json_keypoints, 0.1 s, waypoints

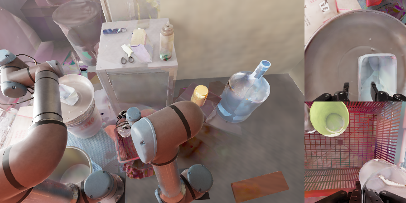R 370 123 173, 19 18 -96, -22 96 14, 4. L 469 531 476, 14 -7 -99, 89 -42 16, 41. Camera -101 -24 1202, 55 -1 -83, -5 -100 -2
{"right": {"points": [346.6, 101.5, 289.2, 372.3, 111.7, 171.9, 367.0, 134.7, 175.1]}, "left": {"points": [451.9, 538.3, 594.8, 495.9, 517.7, 481.0, 441.7, 543.4, 471.5]}}

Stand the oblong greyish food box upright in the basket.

{"right": {"points": [343.3, 99.9, 274.6, 369.0, 111.8, 157.6, 364.5, 131.1, 160.3]}, "left": {"points": [452.0, 538.0, 594.6, 495.1, 517.5, 480.4, 441.1, 542.5, 471.4]}}
